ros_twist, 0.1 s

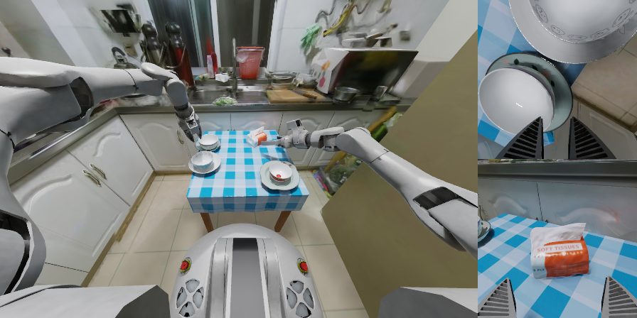R 703 -162 83, 70 50 -51, 56 -83 -5, 118. L 709 279 90, 35 3 -94, -51 84 -17, 35. Base. Head 0 42. Camera 41 25 535, 74 0 -67, 0 -100 1

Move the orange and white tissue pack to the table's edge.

right_twist: {linear: {x: 0.088, y: 0.034, z: -0.016}, angular: {x: -0.02, y: -0.13, z: 0.12}}
right_gripper: {position: 0.120}
left_twist: {linear: {x: -0.009, y: 0.008, z: 0.065}, angular: {x: 0.00, y: 0.00, z: 0.00}}
left_gripper: {position: 0.036}
cmd_vel: {linear: {x: 0.000, y: 0.000}, angular: {z: 0.00}}
head: {pan: 0.00, tilt: 0.00}
